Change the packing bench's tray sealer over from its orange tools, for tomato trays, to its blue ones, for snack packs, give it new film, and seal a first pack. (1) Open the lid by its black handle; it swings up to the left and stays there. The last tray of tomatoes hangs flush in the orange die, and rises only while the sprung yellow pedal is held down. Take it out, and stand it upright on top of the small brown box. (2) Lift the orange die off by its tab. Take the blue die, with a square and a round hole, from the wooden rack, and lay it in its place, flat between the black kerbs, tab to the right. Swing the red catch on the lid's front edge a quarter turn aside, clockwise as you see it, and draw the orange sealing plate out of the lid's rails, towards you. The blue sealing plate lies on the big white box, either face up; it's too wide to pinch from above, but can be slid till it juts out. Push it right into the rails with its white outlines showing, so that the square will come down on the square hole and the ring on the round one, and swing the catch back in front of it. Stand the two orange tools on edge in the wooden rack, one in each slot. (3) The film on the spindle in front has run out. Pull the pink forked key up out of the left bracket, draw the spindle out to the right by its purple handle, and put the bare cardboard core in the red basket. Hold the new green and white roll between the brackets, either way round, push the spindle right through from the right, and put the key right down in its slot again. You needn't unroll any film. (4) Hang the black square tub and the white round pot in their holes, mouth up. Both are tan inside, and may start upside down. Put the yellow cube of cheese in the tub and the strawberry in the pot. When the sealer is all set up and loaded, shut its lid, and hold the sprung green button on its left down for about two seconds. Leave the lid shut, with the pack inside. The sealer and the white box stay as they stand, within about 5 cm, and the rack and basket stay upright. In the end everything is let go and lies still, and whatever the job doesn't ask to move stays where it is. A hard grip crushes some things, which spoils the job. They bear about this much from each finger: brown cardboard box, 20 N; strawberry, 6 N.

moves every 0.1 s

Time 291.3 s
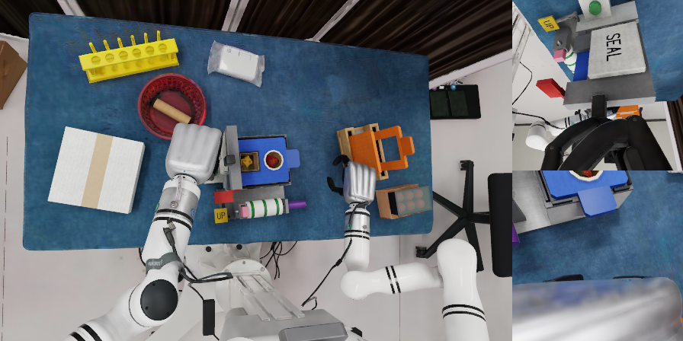C575 R612714264463587532526477594033e648649210 L526667267570570487518501598000e458590193

L502501499e503498503
hold
hold
hold
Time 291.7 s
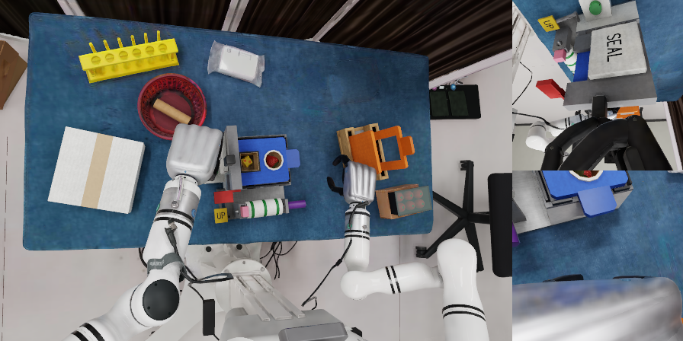C575 R612714264463587532526477594033e648649210 L526667266570571487518501598000e459590194

hold
L516497501500499501500
L530494503501499502500
L527495501
L526498501500500501500
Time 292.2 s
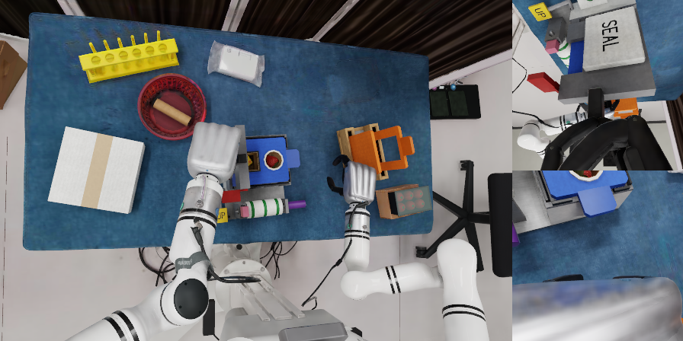C575 R612714264463587532526477594033e648649210 L534665268568572489516500599000e465589202

L531500502500499502500
L540499502500501503500
L526500501
L525503501500501502500
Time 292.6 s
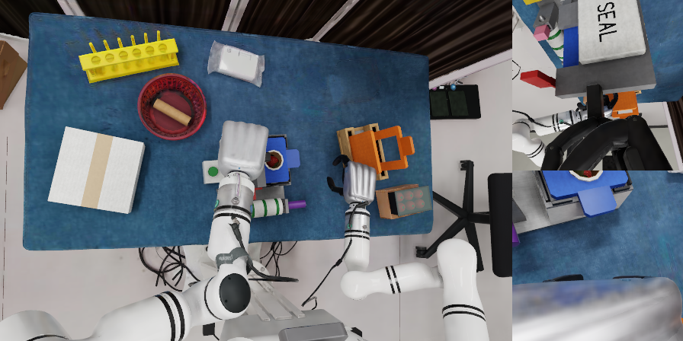C575 R612714264463587532526477594033e648649210 L546665269566575489516500599000e475590212

L530507502501500502500
L539508501501501502500
L525506500
L524509501499500502500e529505513
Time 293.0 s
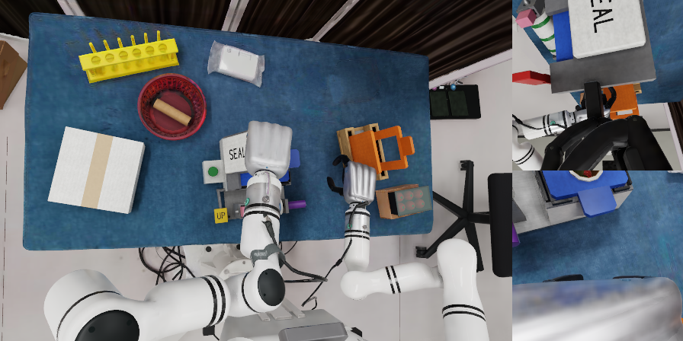C575 R612714264463587532526477594033e648649210 L557667270564576490516500599000e487594219

L528514503500499503500e537509515
L537517501500501503500
L523512500
L521514500500500502500
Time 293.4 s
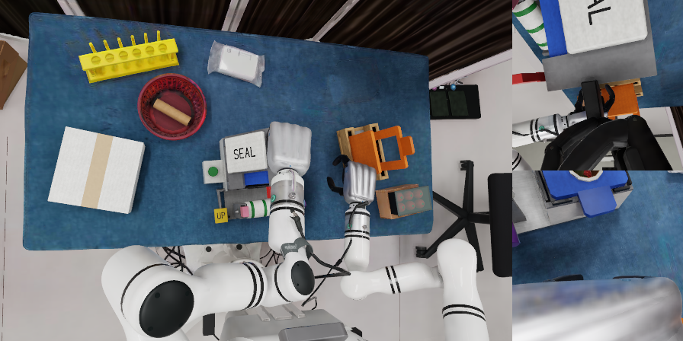C575 R612714264463587532526477594033e648649210 L568672271561579490516500599000e500598224

L524519502501499503500
L531524500500501504500
L520516500
L517518500
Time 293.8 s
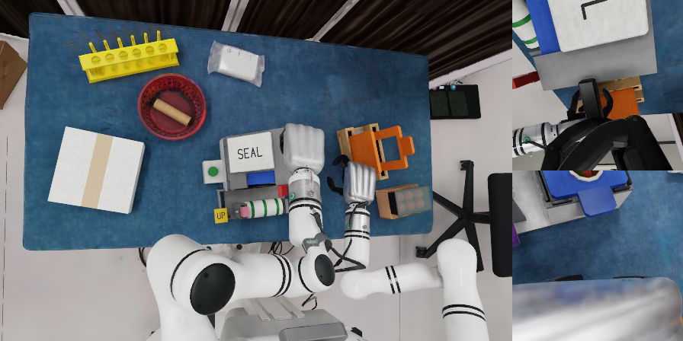C575 R612714264463587532526477594033e648649210 L577679272558581490517500599000e512604226

L520525502500500503500
L525530500500500504500
L517520498
L513522499500501502500
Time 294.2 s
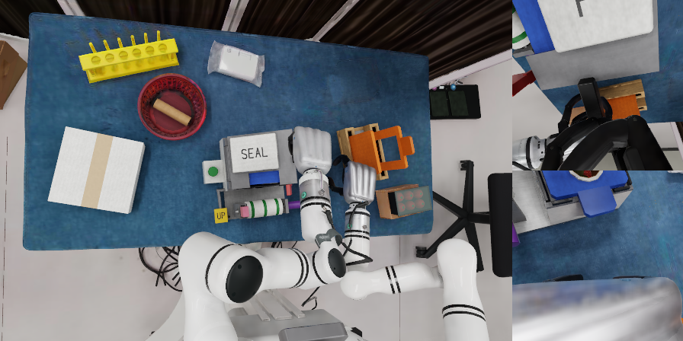C575 R612714264463587532526477594033e648649210 L584688272555583491516500599000e521611226

L514527502501500503500
L519534499500500503500
L513523498
L508520498500501502500
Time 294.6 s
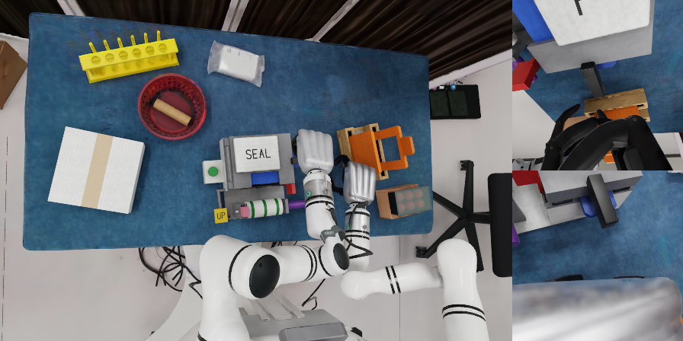C575 R612714264463587532526477594033e648649210 L590698272553584491516501599000e528618224

L507521501
L507523499500501502500
L506520499500500502500
L503512499
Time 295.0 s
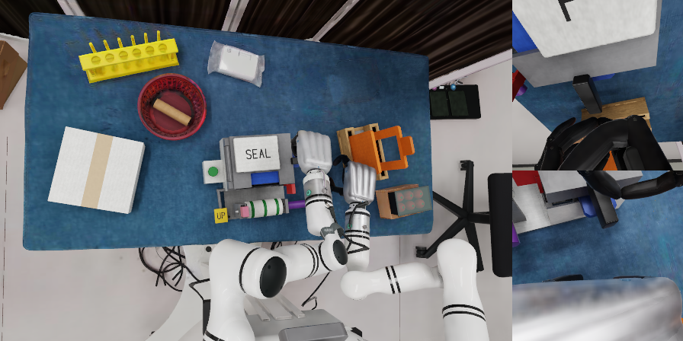C575 R612714264463587532526477594033e648649210 L592706273551586491516501599000e533624222

L503511499
L502511501501500501500
L503511499
L502507498
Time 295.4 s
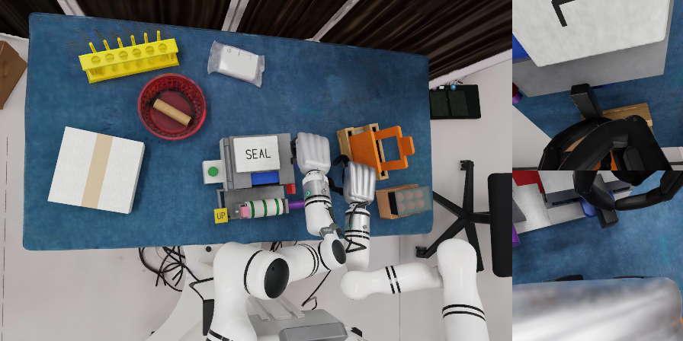C575 R612714264463587532526477594033e648649210 L593710273550586492516500599000e535627220

L501503500
hold
L500494500
L500487500
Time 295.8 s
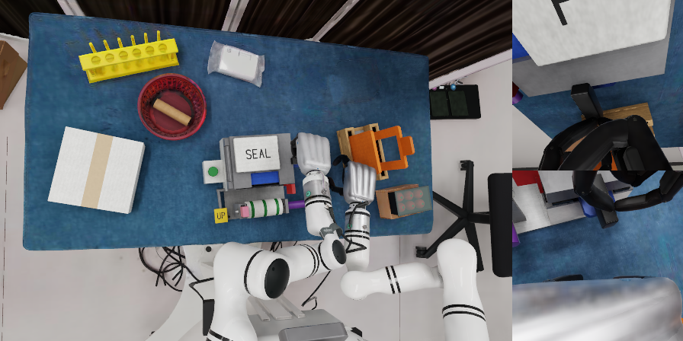C575 R612714264463587532526477594033e648649210 L593709273549586491516500599000e535627220

L500489501
L500495501
hold
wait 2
L490487501
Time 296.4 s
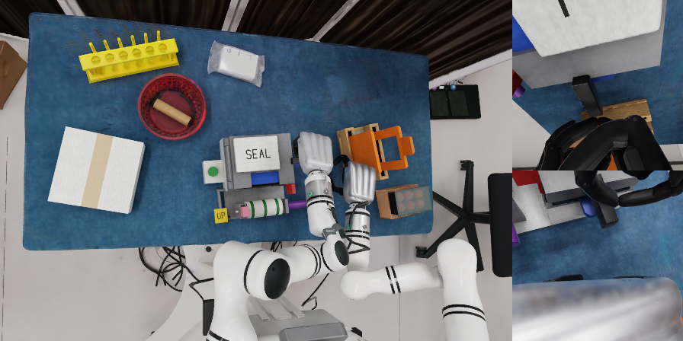C575 R612714264463587532526477594033e648649210 L593707273550586492516500599000e535625221

L479475501
L467480503
L462493500501498499500
L471501499
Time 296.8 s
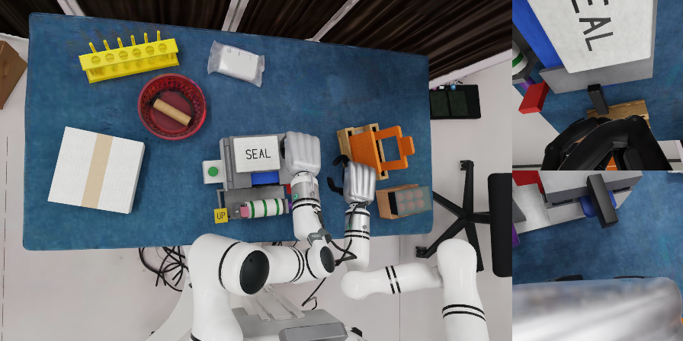C575 R612714264463587532526477594033e648649210 L583701272550586492516500599000e525619225

L472500500
L469499497501499500500
L460501497501497501500
L461499497501497502500
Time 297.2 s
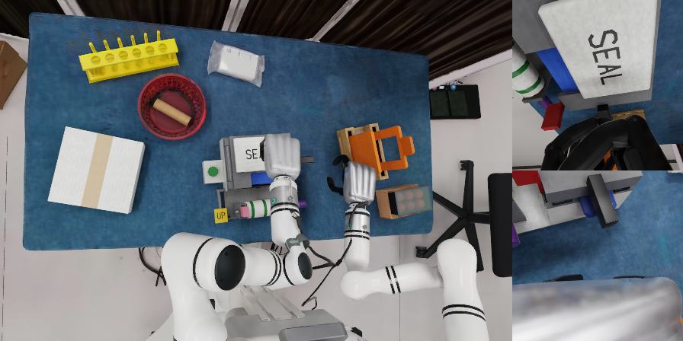C575 R612714264463587532526477594033e648649210 L571701270550586493515499599000e516617227

L461497497501497503500
L462496496501497503500
L462499496500496503500
L461501496500496503500
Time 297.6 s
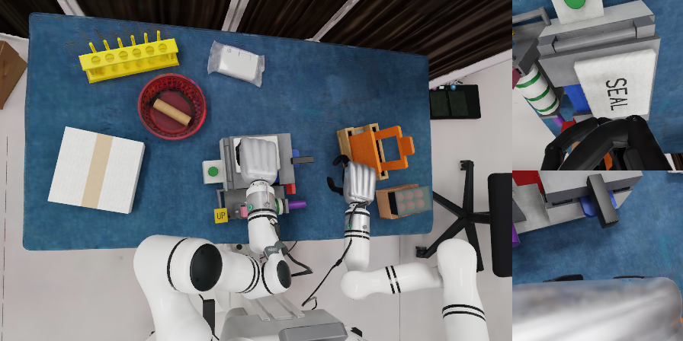C575 R612714264463587532526477594034e648649210 L556700268547588495511499599000e508615227

L461501496500496504500
L464509496500496505500
L468516496500496505500
L470521493500496505500
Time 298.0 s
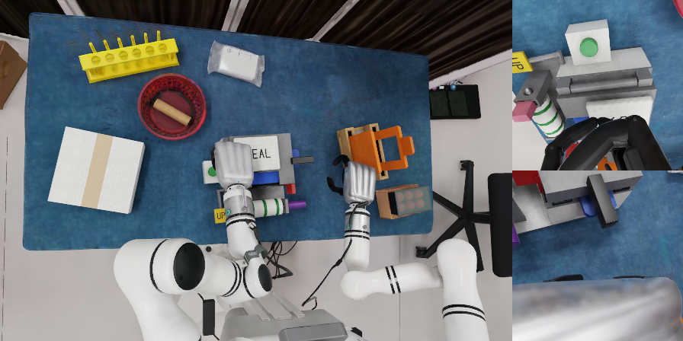C575 R612714264463587532526477594034e648649210 L540704266541591499504500600000e502617227

L475526494500496505500
L479531495500497505500
L484530495499497504500
L488532496499498503500
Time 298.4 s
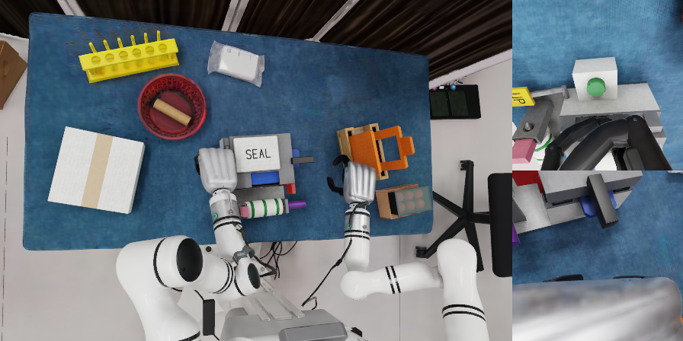C575 R612714264463587532526477594034e648649210 L533714265536593500500500600000e502625226

L493535498500499502500
L497529497
L500519497
L500513499
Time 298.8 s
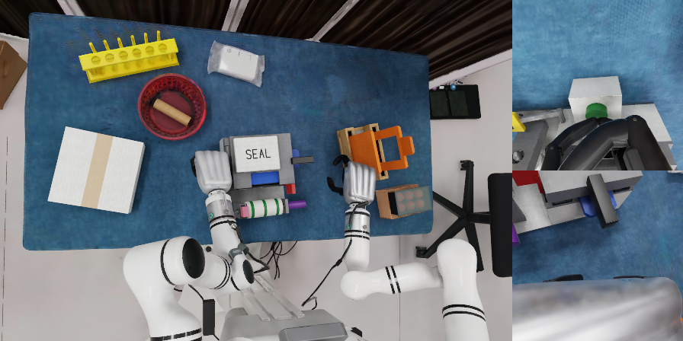C575 R612714264463587532526477594034e648649210 L531725264534594500499500600000e504633224

L499514499
L500509499
L500504498
L500503498
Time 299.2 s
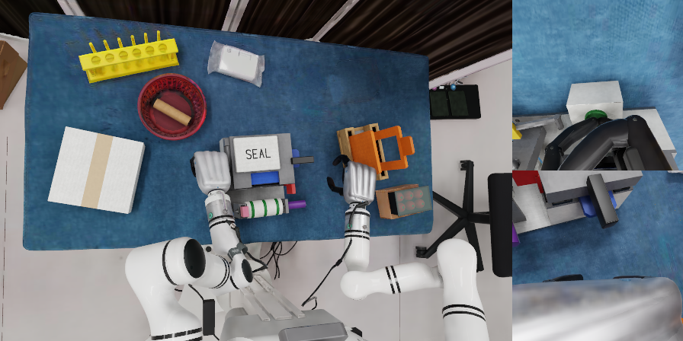C575 R612714264463587532526477594034e648649210 L531727264534594501499499600000e505635224

L500503498
L500503498
L500503498
L500503498
L500503498
L500503498
L500503498
L500503498
L500503498
L500503498
L500503498
L500503498
L500503498
L500503498
L500503498
L500503498
L500503498
L500492498
L500482498
L496467497500500500540
L492458495500499500540
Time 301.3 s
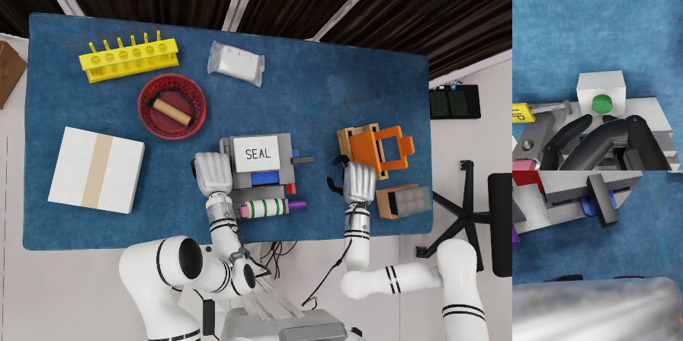C575 R612714264463587532526477594034e648649210 L530718262534594499500501600021e502628225

L489453494501499500540
L490453494501500500526
L493472497501500501517
L497490501501500500507
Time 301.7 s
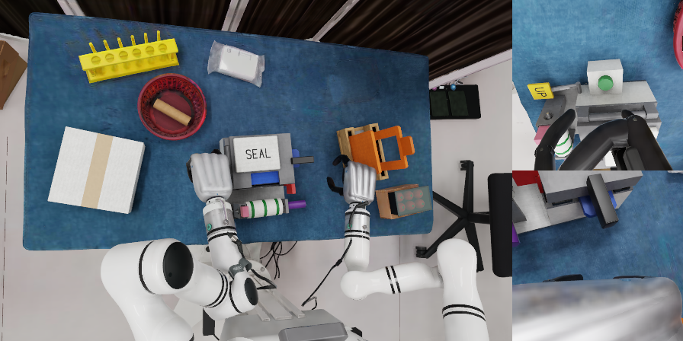C575 R612714264463587532526477594034e648649210 L527704260534594501499500600053e499618226

hold
hold
hold
hold
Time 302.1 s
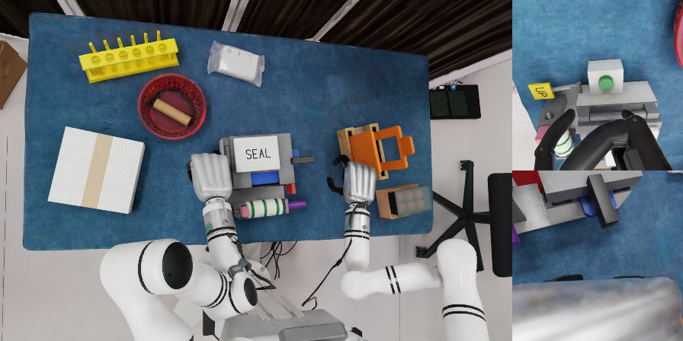C575 R612714264463587532526477594034e648649210 L527704260534594500500500600053e498617226

hold
hold
hold
hold
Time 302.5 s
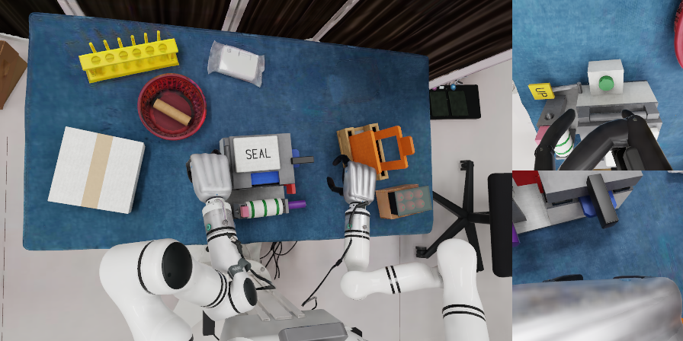C575 R612714264463587532526477594034e648649210 L527704260534594500499500600053e498618226

hold
hold
hold
hold
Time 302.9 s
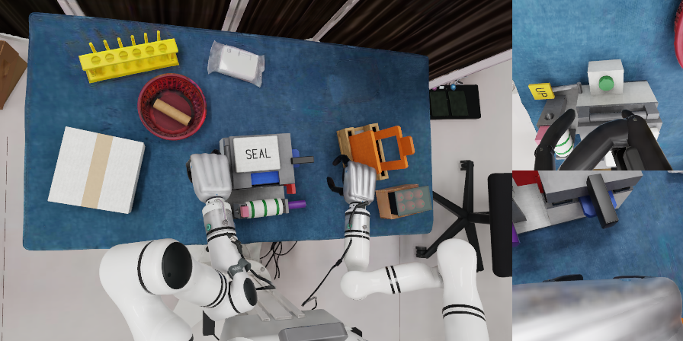C575 R612714264463587532526477594034e648649210 L527704260534594500499500600053e498618226

hold
hold
hold
hold
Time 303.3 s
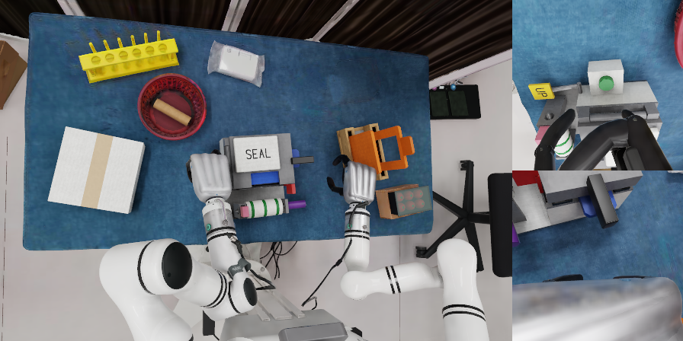C575 R612714264463587532526477594034e648649210 L527704260534594500499500600053e498618226

done
